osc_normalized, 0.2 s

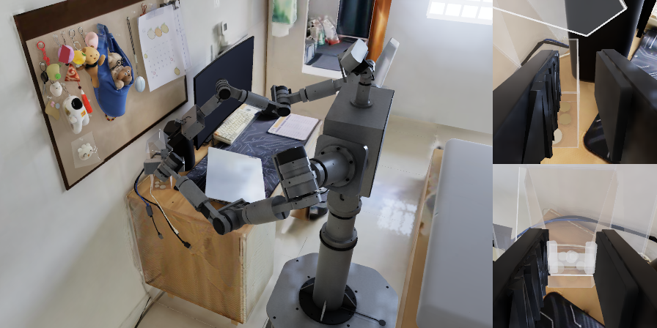R 656 -10 218, 65 37 -67, 49 -87 0, 25. L 644 59 172, 45 -80 -40, -87 -49 0, 20. Camera -168 1226 1098, 31 -77 -56, -93 -37 0

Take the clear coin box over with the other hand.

[0.000, 0.000, 0.000, 0.000, 0.000, 0.000, 0.68, 0.022, -0.056, -0.035, 0.000, 0.000, 0.000, 0.47]
